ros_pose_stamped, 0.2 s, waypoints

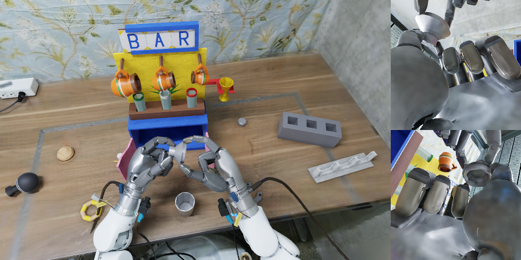R 404 -9 263, 29 94 20, -93 32 -17, 47, tips -58 -132 237, -58 -195 238, -22 -139 139, -2 -145 133, 13 -153 127. L 416 21 273, -25 -79 56, 94 -34 -6, 22, tips -51 154 216, -52 188 217, -21 150 135, -3 156 125, 14 163 110. Camera 108 26 793, 57 -12 -82, -20 -98 0
right_pose: {position: {x: 0.4045, y: -0.0093, z: 0.2635}, orientation: {x: -0.418, y: 0.476, z: 0.404, w: 0.660}}
right_gripper: {position: 0.0474}
right_thumb: {thumb_x: -0.0577, thumb_y: -0.1323, thumb_z: 0.2367}
right_index: {index_x: -0.0580, index_y: -0.1952, index_z: 0.2380}
right_middle: {middle_x: -0.0216, middle_y: -0.1395, middle_z: 0.1395}
right_ring: {ring_x: -0.0019, ring_y: -0.1447, ring_z: 0.1335}
right_little: {little_x: 0.0127, little_y: -0.1533, little_z: 0.1265}
left_pose: {position: {x: 0.4155, y: 0.0208, z: 0.2734}, orientation: {x: 0.368, y: 0.290, z: -0.732, w: 0.494}}
left_gripper: {position: 0.0223}
left_thumb: {thumb_x: -0.0508, thumb_y: 0.1542, thumb_z: 0.2165}
left_index: {index_x: -0.0518, index_y: 0.1884, index_z: 0.2175}
left_middle: {middle_x: -0.0206, middle_y: 0.1505, middle_z: 0.1353}
left_ring: {ring_x: -0.0030, ring_y: 0.1565, ring_z: 0.1254}
left_little: {little_x: 0.0142, little_y: 0.1634, little_z: 0.1100}

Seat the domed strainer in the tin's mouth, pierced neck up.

right_pose: {position: {x: 0.4045, y: -0.0094, z: 0.2635}, orientation: {x: -0.418, y: 0.476, z: 0.404, w: 0.660}}
right_gripper: {position: 0.0641}
right_thumb: {thumb_x: -0.0579, thumb_y: -0.1319, thumb_z: 0.2367}
right_index: {index_x: -0.0581, index_y: -0.1952, index_z: 0.2380}
left_pose: {position: {x: 0.4155, y: 0.0208, z: 0.2734}, orientation: {x: 0.368, y: 0.290, z: -0.732, w: 0.495}}
left_gripper: {position: 0.0000}
left_index: {index_x: -0.0517, index_y: 0.1883, index_z: 0.2175}
left_ring: {ring_x: -0.0029, ring_y: 0.1564, ring_z: 0.1256}
